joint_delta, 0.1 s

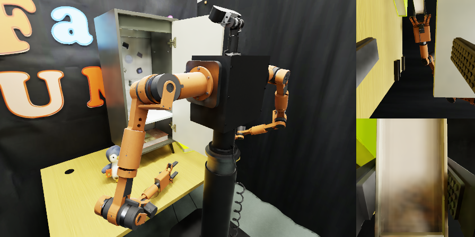R joints 98 -52 -117 -61 -4 -31 -48, 496 -393 90, 90 41 -14, 13 5 99, 40. L joints -77 -67 149 -71 14 -46 -100, 279 59 83, 31 -95 -1, 0 -1 100, 66. Camera -426 632 739, 72 -60 -34, -64 -77 0

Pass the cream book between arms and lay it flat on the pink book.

R480525497525501383503460 L500500500500500500500501
